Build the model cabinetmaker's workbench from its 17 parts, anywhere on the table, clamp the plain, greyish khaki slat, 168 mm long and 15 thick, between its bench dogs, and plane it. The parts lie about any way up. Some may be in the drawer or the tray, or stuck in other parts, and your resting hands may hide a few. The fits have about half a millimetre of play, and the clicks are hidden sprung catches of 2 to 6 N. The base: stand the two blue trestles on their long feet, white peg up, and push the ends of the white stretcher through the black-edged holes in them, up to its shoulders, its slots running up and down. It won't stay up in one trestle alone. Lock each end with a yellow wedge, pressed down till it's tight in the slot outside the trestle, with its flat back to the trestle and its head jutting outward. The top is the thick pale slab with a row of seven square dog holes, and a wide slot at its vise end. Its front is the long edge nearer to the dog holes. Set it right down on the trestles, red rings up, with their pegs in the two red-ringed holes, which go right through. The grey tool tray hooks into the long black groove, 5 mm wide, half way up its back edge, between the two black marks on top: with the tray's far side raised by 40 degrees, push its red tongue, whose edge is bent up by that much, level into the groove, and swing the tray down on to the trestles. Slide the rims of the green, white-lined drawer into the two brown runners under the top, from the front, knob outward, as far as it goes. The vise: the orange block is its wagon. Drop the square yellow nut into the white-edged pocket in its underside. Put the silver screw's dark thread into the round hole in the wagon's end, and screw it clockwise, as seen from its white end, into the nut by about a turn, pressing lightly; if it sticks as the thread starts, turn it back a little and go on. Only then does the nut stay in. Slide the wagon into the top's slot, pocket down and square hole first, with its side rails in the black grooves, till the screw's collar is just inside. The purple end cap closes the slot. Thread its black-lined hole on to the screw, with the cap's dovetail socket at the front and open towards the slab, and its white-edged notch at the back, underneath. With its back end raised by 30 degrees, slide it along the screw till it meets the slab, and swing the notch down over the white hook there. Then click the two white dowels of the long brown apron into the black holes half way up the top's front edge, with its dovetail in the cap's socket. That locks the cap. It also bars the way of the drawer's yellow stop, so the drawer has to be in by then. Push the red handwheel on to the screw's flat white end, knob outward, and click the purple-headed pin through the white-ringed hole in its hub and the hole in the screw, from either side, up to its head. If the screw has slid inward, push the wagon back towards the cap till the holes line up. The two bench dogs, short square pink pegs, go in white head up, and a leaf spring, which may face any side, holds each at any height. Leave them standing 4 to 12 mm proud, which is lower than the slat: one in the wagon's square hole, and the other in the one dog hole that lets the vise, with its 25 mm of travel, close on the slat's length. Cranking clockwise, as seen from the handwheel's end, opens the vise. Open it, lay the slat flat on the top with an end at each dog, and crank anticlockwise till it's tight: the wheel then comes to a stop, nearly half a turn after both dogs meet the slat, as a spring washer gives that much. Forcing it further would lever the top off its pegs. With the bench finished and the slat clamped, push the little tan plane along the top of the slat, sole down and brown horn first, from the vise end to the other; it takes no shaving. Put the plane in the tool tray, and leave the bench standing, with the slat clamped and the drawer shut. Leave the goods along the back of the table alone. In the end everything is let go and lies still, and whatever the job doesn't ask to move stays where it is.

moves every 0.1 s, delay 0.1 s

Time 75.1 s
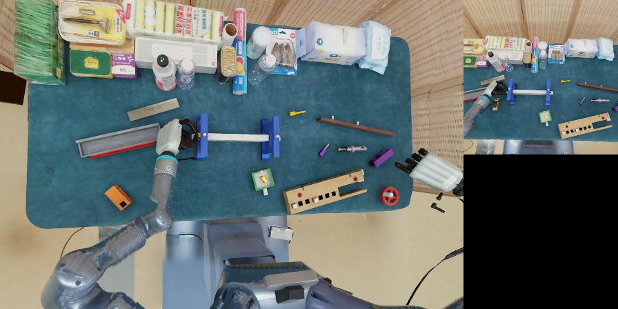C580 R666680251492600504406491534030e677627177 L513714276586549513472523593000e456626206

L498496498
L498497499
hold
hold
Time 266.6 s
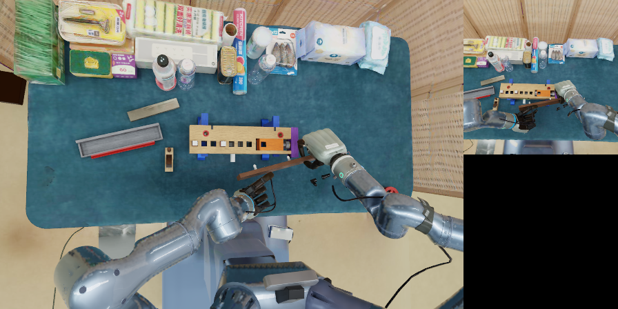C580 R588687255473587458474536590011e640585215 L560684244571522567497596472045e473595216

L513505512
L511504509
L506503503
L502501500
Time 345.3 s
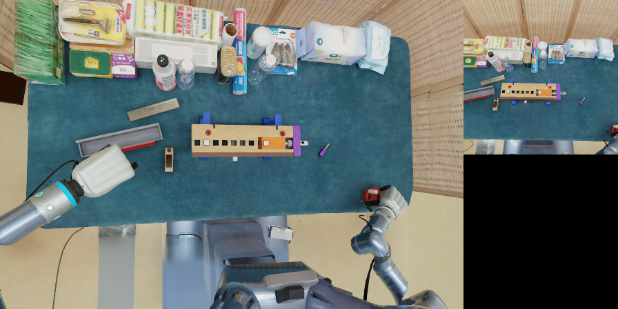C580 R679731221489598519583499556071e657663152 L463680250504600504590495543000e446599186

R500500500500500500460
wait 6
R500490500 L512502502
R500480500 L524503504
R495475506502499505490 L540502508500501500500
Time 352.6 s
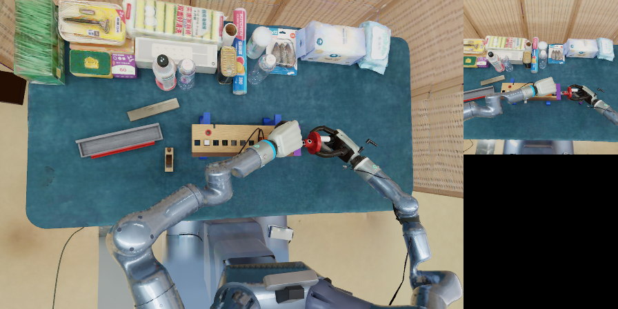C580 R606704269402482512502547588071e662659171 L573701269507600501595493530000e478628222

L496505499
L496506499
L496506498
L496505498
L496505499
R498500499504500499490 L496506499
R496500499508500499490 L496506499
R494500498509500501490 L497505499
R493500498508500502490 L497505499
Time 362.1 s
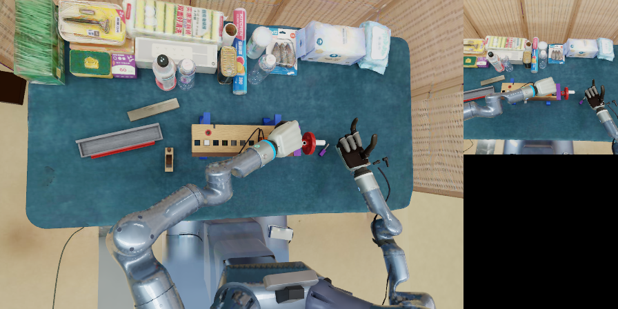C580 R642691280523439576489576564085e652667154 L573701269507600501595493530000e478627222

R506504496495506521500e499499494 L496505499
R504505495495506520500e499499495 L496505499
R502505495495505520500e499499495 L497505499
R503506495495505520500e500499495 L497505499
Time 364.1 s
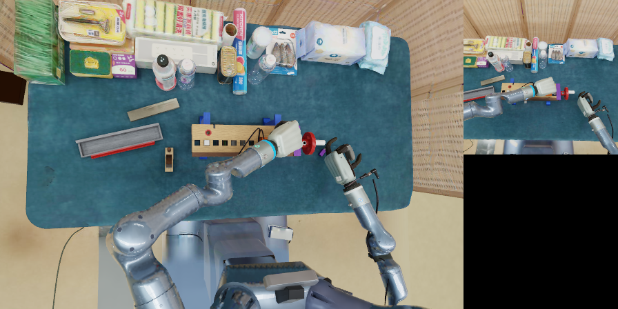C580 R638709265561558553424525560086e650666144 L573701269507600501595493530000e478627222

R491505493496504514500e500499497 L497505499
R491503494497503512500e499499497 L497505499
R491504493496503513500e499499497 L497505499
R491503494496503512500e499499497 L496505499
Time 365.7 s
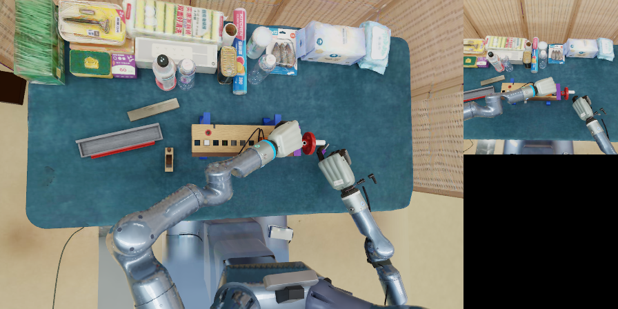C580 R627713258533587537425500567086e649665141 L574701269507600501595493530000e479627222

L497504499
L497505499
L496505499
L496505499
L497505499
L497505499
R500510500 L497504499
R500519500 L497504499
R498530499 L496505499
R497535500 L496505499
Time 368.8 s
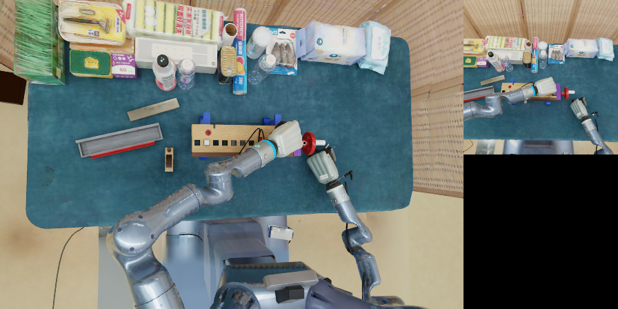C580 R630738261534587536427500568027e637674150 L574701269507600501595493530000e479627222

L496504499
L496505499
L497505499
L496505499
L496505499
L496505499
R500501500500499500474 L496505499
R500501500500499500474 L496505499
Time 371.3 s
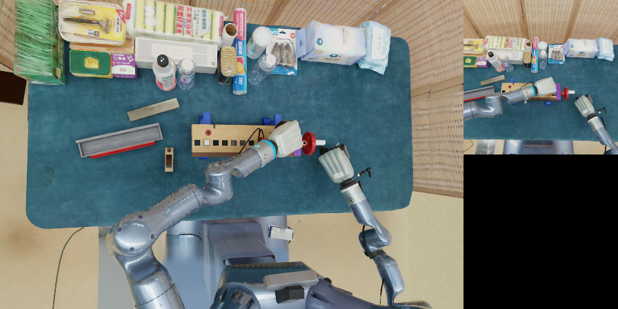C580 R633719262521594527430495571013e657659150 L574701269507600501595493530000e479627222

R527442503488504514492 L496505499
R526444502487504516492 L496505499
R522443504487504517492 L496505499
R518441505486505519492 L496505499
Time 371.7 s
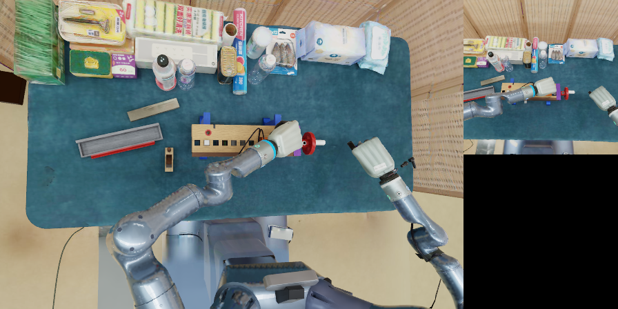C580 R641698263499599510436492576013e676633158 L574701269507600501595493530000e479627222

R504448506484505521492 L496505499
R493455506484504521492 L497505499
R473470506484504522492 L497505499
R461482506484505522492 L496505499
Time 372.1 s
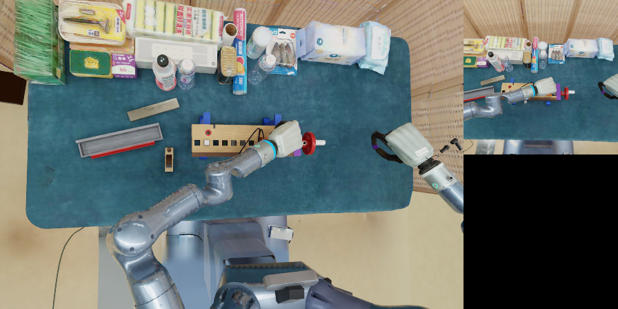C580 R638677266460590485448491585013e679608170 L574701269507600501595493530000e479627222

R449496504485504521492 L496505499
R445504505487504518492 L497504499
R441509504488504518492 L497504499
R440510504488504518492 L496505499
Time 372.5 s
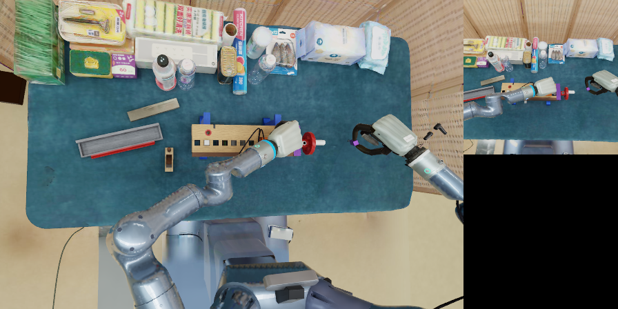C580 R619676267437573473455495589013e677607180 L574701269507600501595493530000e479627222

R444513503488504517492 L496505499
R448514503489503516492 L497504499
R469519502494502509492 L497504499
R489524501498501502492 L496505499
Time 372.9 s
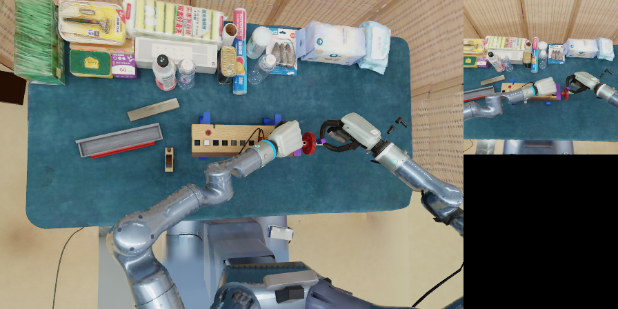C580 R596681269420550466461499592013e674616190 L574701269507600501595493530000e479627222

R500517500 L496505499
R500507499e500509498 L496505499
R500502500 L497505499
R501503500 L497505499
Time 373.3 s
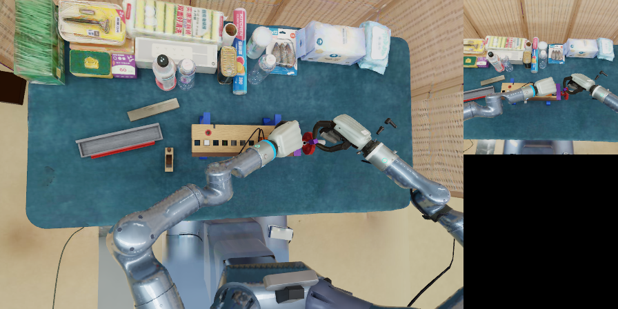C580 R596685269420550467462501592013e673620191 L574701269507600501595493530000e479627222

L496505499
L496505499
L497505499
L497505499
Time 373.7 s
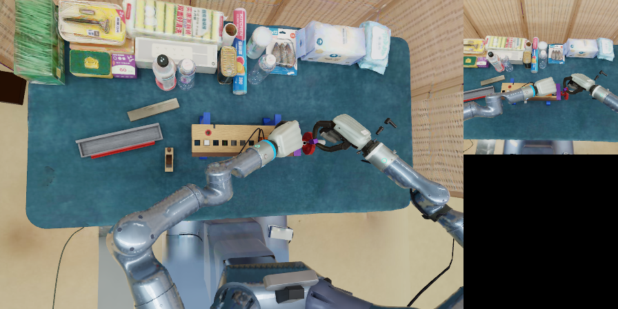C580 R596685269420550467462500592013e673621191 L574701269507600501595493530000e479627222

Re500498501 L496505499
L497504499
L497504499
L496505499
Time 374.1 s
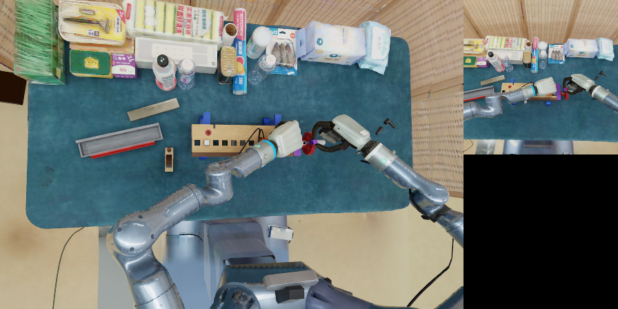C580 R596685268420550466462500592013e673621191 L574701269507600501595493530000e479627222

L496505499
L497505499
L496505499
L496505499
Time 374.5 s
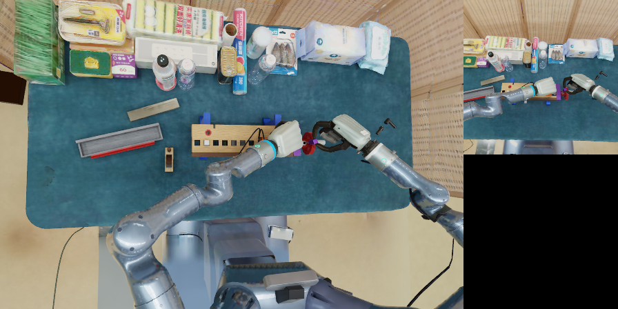C580 R596685269420550467461500592013e673621191 L574701269507600501595493530000e479627222

L497505499
R501505501497500499492 L497505499
R501511502495499499492 L496505499
R500507501497499499492 L496505499
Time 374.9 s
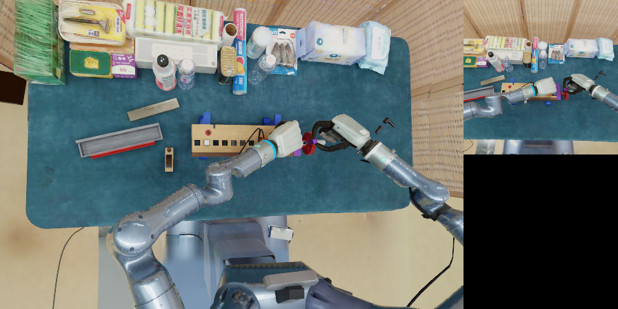C580 R596687269421550465461503592013e673620192 L574701269507600501595493530000e479627222

R499502500 L497505499
L497504499
L496504499
L496505499
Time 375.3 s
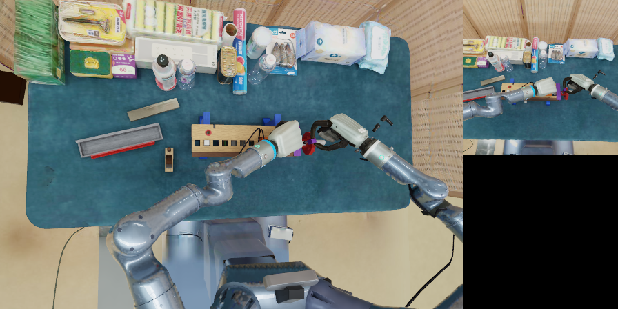C580 R596688269421550464461505592013e672620194 L574701269507600501595493530000e479627222

L496505499
L496505499
L496505499
R500503500 L496505499
R500505500 L496505499
R499507499 L496505499
R499507498 L496506499
R500507499 L496506499
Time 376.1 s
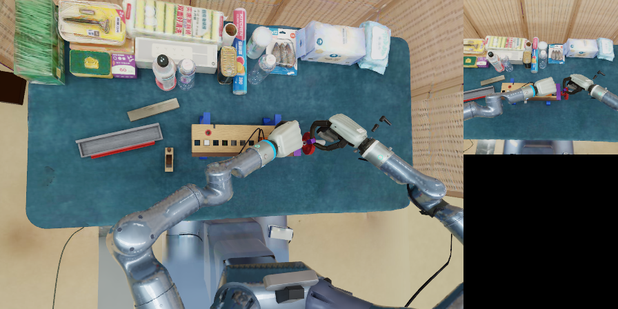C580 R596690269421550464461505592013e672621194 L574701269507600501595493530000e479627222

R500507500 L496506499
R500508499 L496506499
R500508499499500500492e500513496 L496506499
R500505499e500511497 L496506499
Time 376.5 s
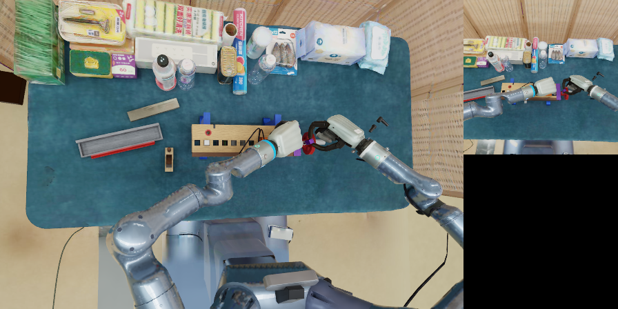C580 R596692269419547465463506593013e671623194 L574701269507600501595493530000e479627222

R499504498502498498492 L496506499
L496506499
L496506499
L496506499
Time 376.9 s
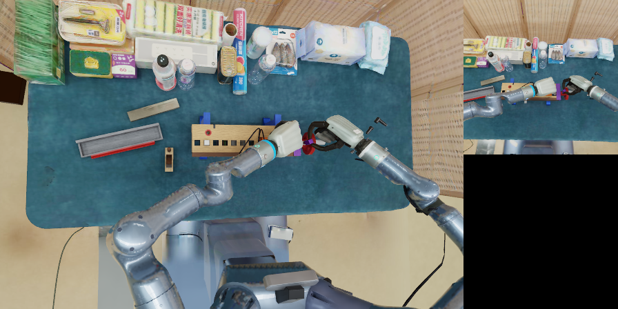C580 R596693269421549464462505592013e672625193 L574701269507600501595493530000e479627222

L496506499
L496506499
L496506499
L496506499
R500500500500500500528 L496506499
R500499500500500500528 L496506499
R500500500500500500517 L496506499
R501500500500500500506 L496506499
L496505499
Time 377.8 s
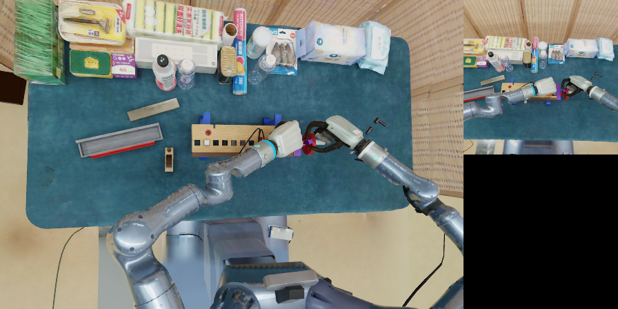C580 R596693269421549464461505592029e672626193 L574701269507600501595493530000e479627222

L496505499
L496505499
L496505499
R500500501 L496505499
R500500500 L496505499
L496505499
L496505499
L496505499
L496505499
L496505499
L496505499
L496505499
R506490503 L496505499
R512481507 L496505499
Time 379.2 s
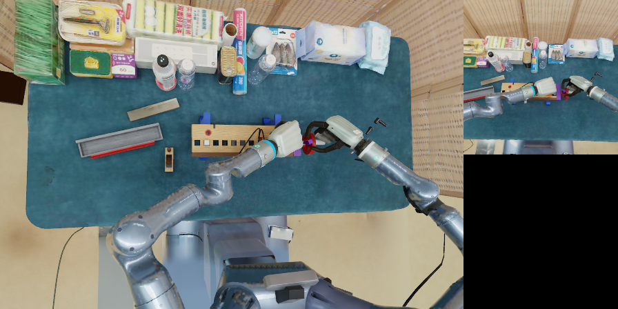C580 R596693269421549464461505592029e672625193 L574701269507600501595493530000e479627222

R510486507 L496505499
R504495502 L496505499
L496504499
L496504499
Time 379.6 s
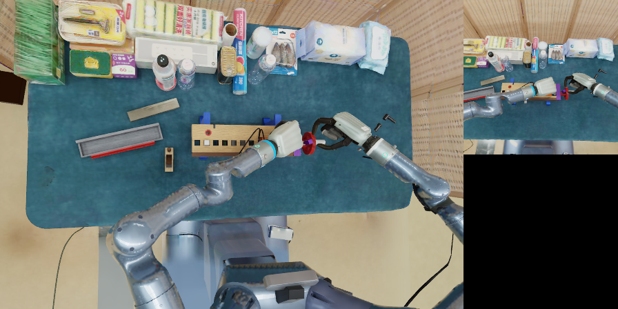C580 R599688271421550464461505592029e672621193 L574701269507600501595493530000e479627222

L497505499
L497505499
L497505499
L497505499
R504478502500500499467 L496505499
R508454504500500499467 L496505499
R507440506502499497494 L497505499
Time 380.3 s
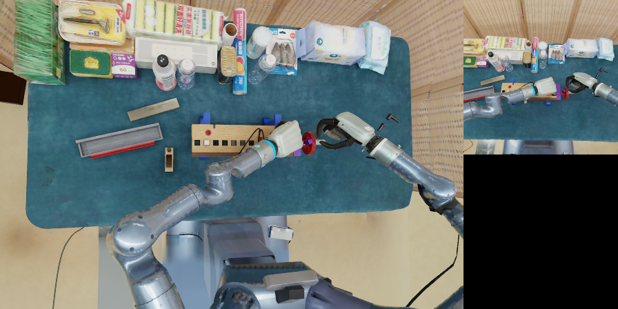C580 R600683271421549464462506592006e672616193 L574701269507600501595493530000e478627222

R504438502502499496500 L497505499
R501436501503499496500 L497505499
R501436501503499496500e491456488 L497505499
R499437500504499493500e486456487 L497505499
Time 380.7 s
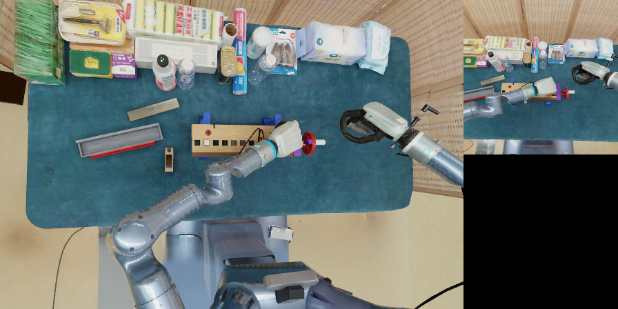C580 R601654272422552465462506592000e668592189 L574701269507600501595493530000e478627222

R499439500506498488500 L497505499
R495446498509498480500 L496505499
R494456497513498473500 L496505499
R492485496515497469500 L497505499
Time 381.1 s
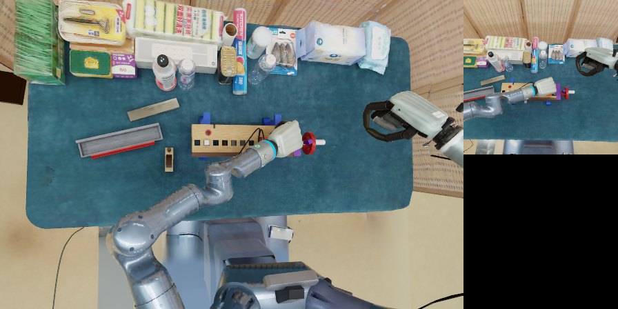C580 R599632270439573470461506592000e658574184 L574701269507600501595493530000e478627222

R493509497514497470500 L497505499
R496512496509496479500 L497505499
R502517501507497486500 L497504499
R499524500505498491500 L497504499
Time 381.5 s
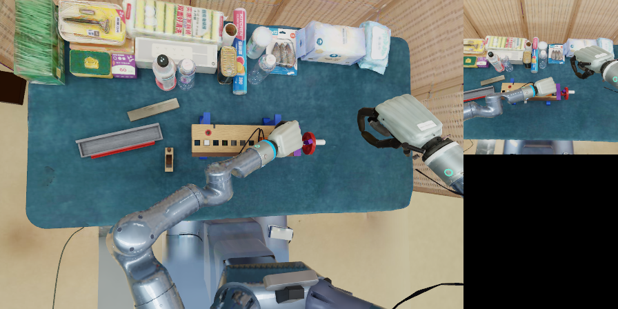C580 R597636270460590481464503593000e647563182 L574701269507600501595493530000e478627222

R496545496506494486500 L497505499
R495558498506494487500 L496505499
R497571501506495488500e519541556 L497504499
R493578502507495492500e522558565 L497504499
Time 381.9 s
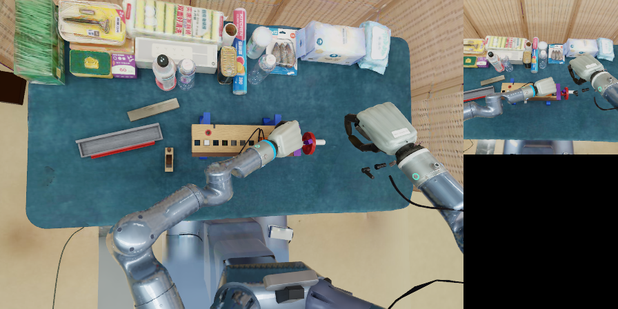C580 R599654268473595482464507593000e647569191 L574701269507600501595493530000e478627222

R489577503507495496500e521571564 L496505499
R488570501505496498500e516574553 L496505499
R491561498502498498500 L497505499
R495543499 L497504499
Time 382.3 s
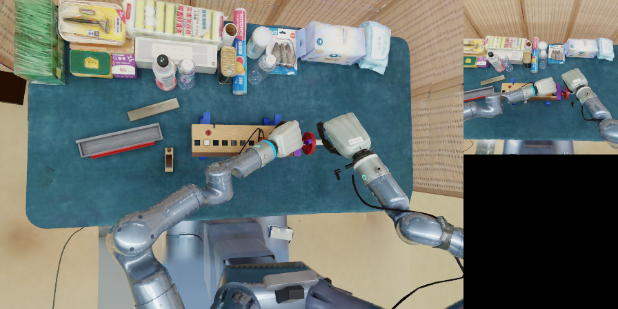C580 R597679269479597488461503592000e652589208 L574701269507600501595493530000e479627222

R497533498 L497504499
R498516500 L496505499
R498506499 L496505499
L497505499
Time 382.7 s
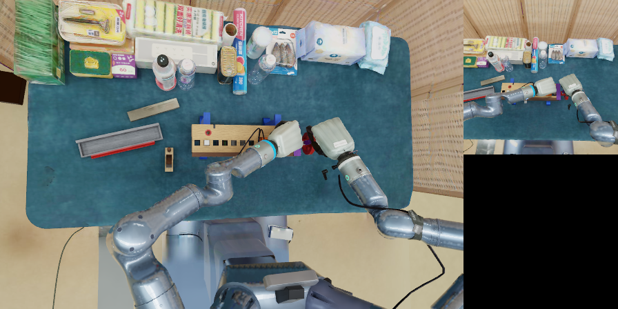C580 R596690269479597488460503592000e653601214 L574701269507600501595493530000e479627222

L497505499
L497505499
L496505499
L497505499
L497504499
R499502500 L497504499
R499505500 L497505499
R500507499 L496505499
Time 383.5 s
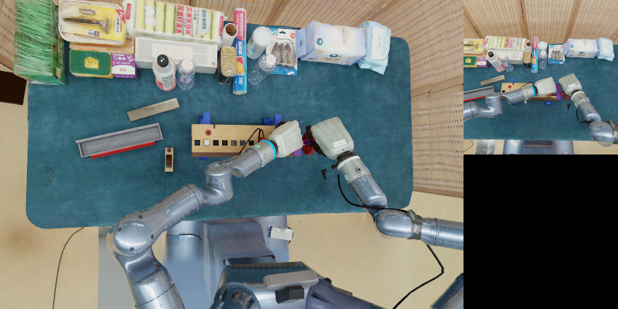C580 R595690269479597488460503592000e653602214 L574701269507600501595493530000e479627222

R502508499 L496505499
R501509498 L497505499
R501510496499500499500 L497505499
R501511495498500500500 L496505499
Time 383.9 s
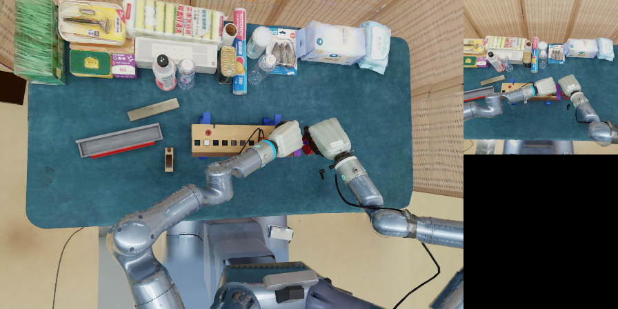C580 R595694268479597488460503592000e653605215 L574701269507600501595493530000e479627222

R501511496 L496505499
R501508497 L497505499
R501505496 L497505499
R501502498 L496505499
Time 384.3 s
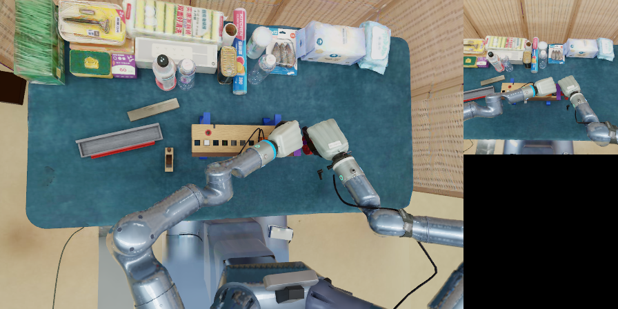C580 R595695269479597488460502592000e653607215 L574701269507600501595493530000e479627222

R501499500500500499500 L496505499
R501494500 L497505499
R501488500 L496505499
R501490501 L496505499
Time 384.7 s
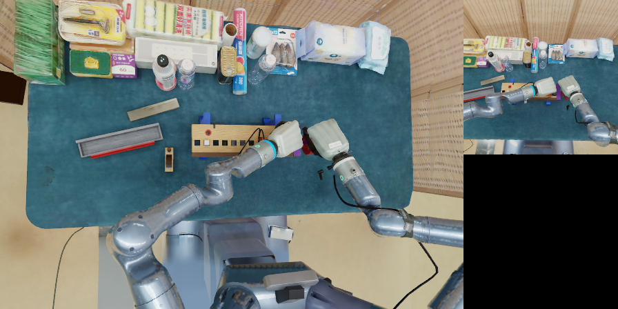C580 R595693269479597488460503592000e653606215 L574701269507600501595493530000e479627222

R501496500 L497505499
L496505499
L496505499
L497505499
L496505499
L496505499
L496505499
R500491500 L496505499
R500482501 L496505499
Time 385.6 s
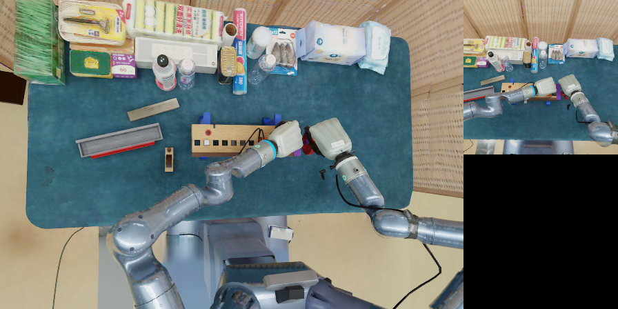C580 R596691268480597487460504592000e653602213 L574701269507600501595493530000e479627222

R509484502497504505500 L496505499
R519493501492509511500 L496505499
R531501501488514515500 L496493499
R534502502487516517500 L496481499
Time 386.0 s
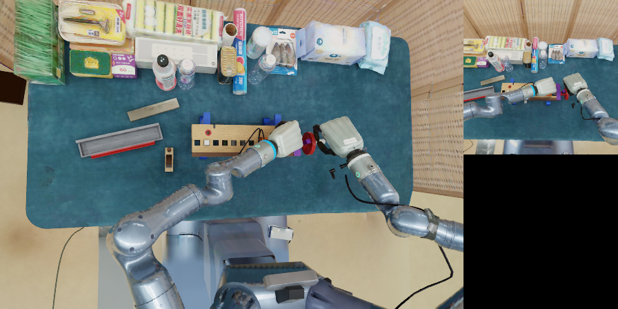C580 R601688268468593482468507594000e657596209 L573700269507600500595494530000e477627221

R537504502487517517500 L479475502500495499500
R536505502487517518500e515497479 L461477502499489498500
R534505501487516518500e510496485 L443487505498484499500
R533504501487516518500 L438491505498483499500
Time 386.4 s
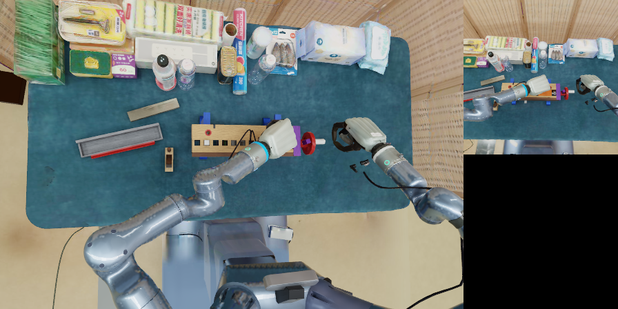C580 R615690269441577476487521597000e663593200 L563692268508600499592493539000e467625216

R527504501489513514500 L435494504498482499500
R522503502492511511500 L435495504498482499500
R510500502496506507500 L436496504498482498500
R504499501 L436497503498482498500
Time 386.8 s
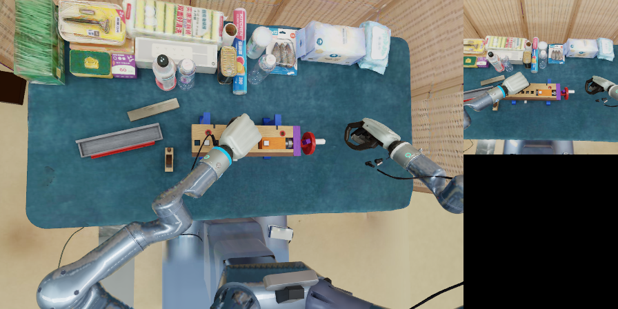C580 R626692269423560478500534594000e662590199 L534689269512599498577492564000e451629197

R499499501 L436500502498482498500
L437502503498483498500
L438506503498483498500
L439507502498482498500e492506465
